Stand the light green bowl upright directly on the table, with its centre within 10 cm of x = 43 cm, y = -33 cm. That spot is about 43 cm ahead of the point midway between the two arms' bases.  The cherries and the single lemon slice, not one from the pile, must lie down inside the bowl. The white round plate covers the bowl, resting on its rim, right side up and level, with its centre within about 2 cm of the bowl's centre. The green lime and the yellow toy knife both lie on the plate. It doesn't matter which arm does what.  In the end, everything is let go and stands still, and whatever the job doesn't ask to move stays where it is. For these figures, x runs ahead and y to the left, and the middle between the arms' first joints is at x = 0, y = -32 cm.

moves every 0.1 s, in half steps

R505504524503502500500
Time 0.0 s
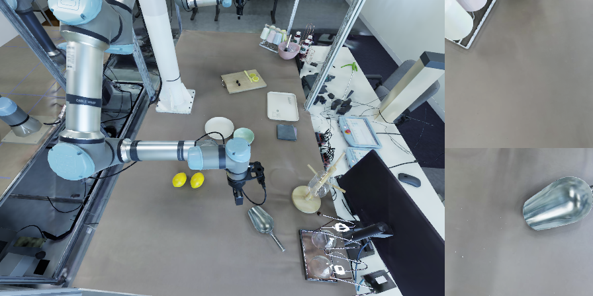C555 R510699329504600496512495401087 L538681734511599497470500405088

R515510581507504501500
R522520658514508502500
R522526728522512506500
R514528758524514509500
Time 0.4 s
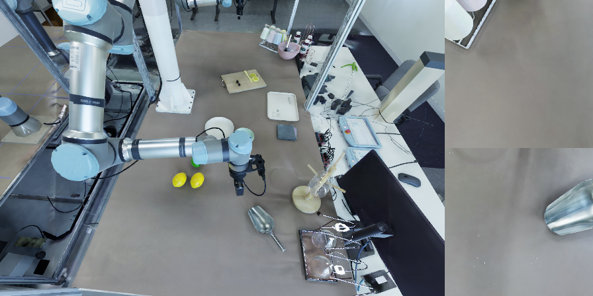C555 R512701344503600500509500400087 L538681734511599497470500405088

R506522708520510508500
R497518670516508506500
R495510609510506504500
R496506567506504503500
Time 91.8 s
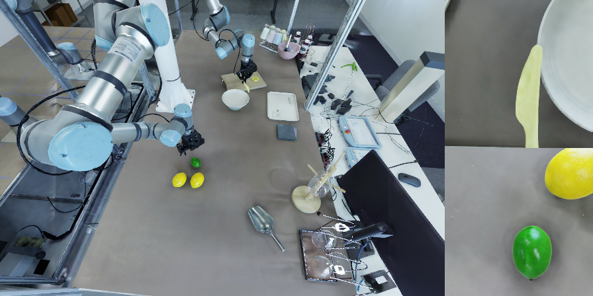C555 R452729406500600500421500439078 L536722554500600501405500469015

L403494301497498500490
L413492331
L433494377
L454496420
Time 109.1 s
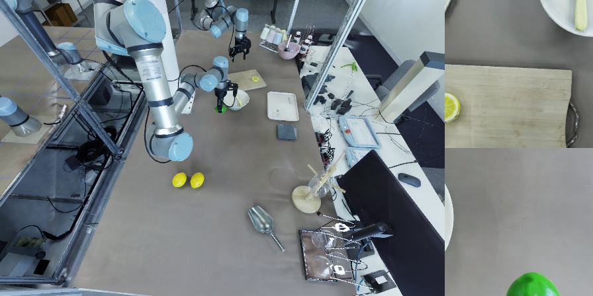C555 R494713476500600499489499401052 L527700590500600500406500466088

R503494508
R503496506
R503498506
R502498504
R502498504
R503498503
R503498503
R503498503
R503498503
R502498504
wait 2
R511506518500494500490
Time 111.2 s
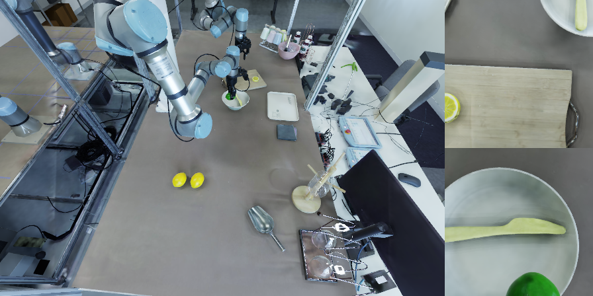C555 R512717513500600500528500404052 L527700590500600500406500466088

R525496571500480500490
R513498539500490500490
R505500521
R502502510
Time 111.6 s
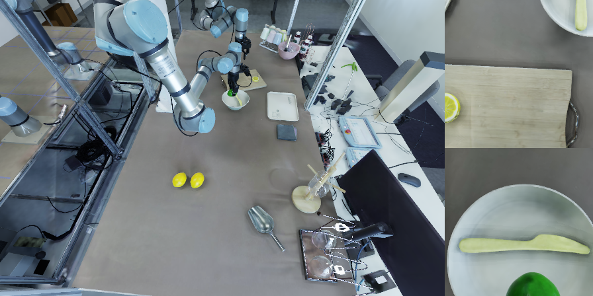C555 R515716520500600500534500406052 L527700590500600500406500466088

R500502506
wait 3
R499514504
R499524504
R499536504
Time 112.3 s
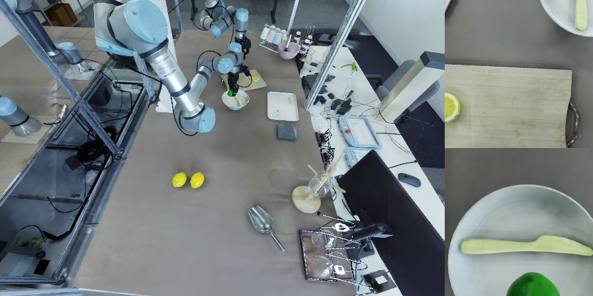C555 R515718521500600500534500406052 L527700590500600500406500466088

R499538504
R500544503
R500548500
R500544500
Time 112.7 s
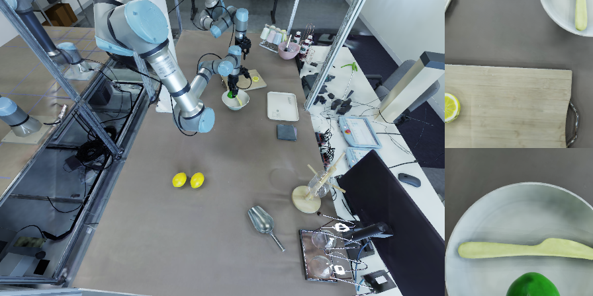C555 R515722522500600500534500406052 L527700590500600500406500466088

R499546499
R500548497
R500538497
R500530497
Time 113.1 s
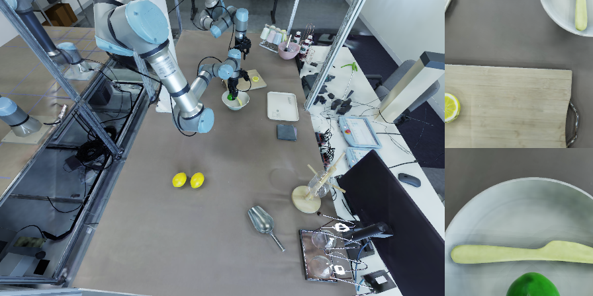C555 R515727522500600500534500406052 L527700590500600500406500466088

R500522497
R500514497
R498510496
R498506496
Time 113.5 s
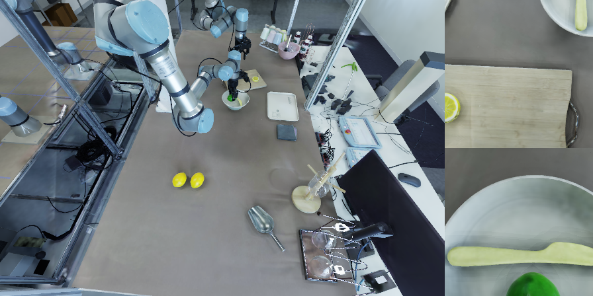C555 R515729522500600500534500406052 L527700590500600500406500466088

R498504496
R498504496500500500518
R500504497500500500518
R500502497500500500518
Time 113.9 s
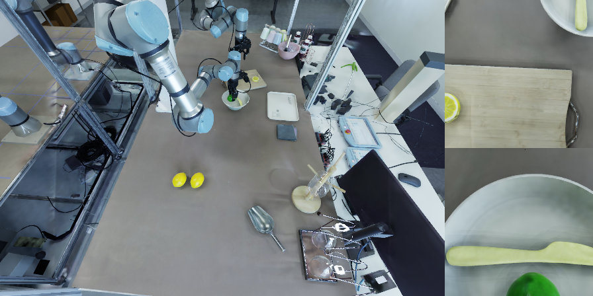C555 R515729522500600500534500406052 L527700590500600500406500466088

R500502497500500500518
R500502497500500500517
hold
hold
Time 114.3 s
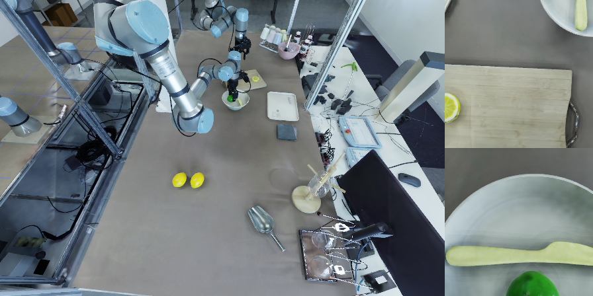C555 R515730521500600500534500406070 L527700590500600500406500466088

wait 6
R500488500
R500474500
R500462500
R501454501
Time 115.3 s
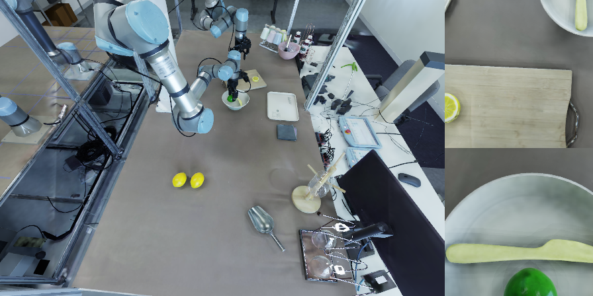C555 R515728521500600500534500406070 L527700590500600500406500466088

R501450501
R503446503
R503446503
R503444503
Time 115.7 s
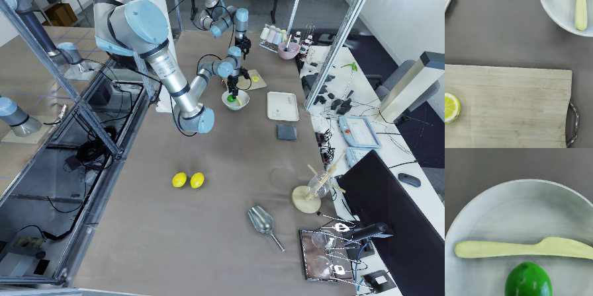C555 R515722521500600500534500406070 L527700590500600500406500466088

R503444503
R502444504
R502450504
R502450504500500500518
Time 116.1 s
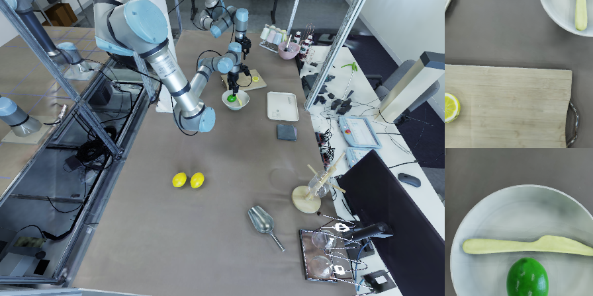C555 R515716521500600500534500406070 L527700590500600500406500466088

R500450503500500500518
R501448501500500500518
R501458501500500500518
R501468501500500500509
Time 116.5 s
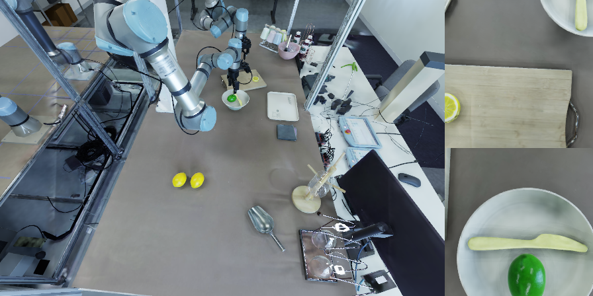C555 R515711521500600500534500406088 L527700590500600500406500466088

R503480503
R502486504
R502492504
R502494504
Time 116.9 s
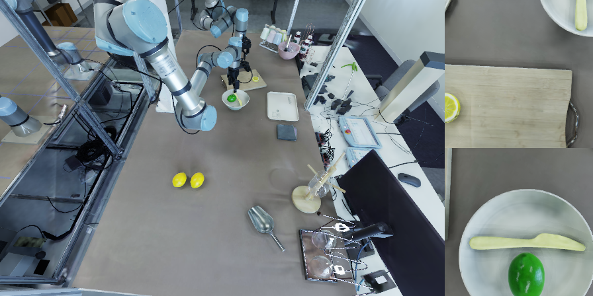C555 R515710521500600499534500406087 L527700590500600500406500466088

R501494501
R501494501
R501494501
R501494501
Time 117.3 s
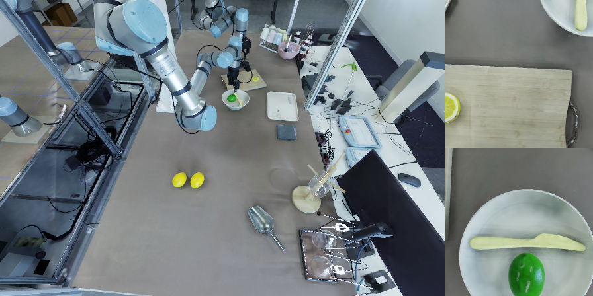C555 R515710521500600499534500406087 L527700590500600500406500466088

R501496501
R501496501
R500496503
R500498503
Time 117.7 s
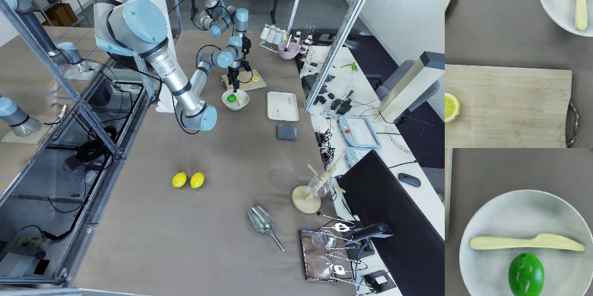C555 R515709521500600500534500406087 L527700590500600500406500466088

hold
hold
hold
hold
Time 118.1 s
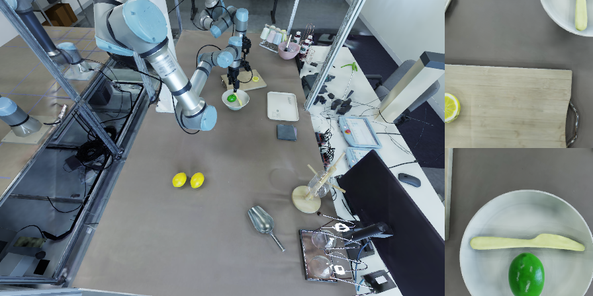C555 R515709521500600500534500406087 L527700590500600500406500466088

done
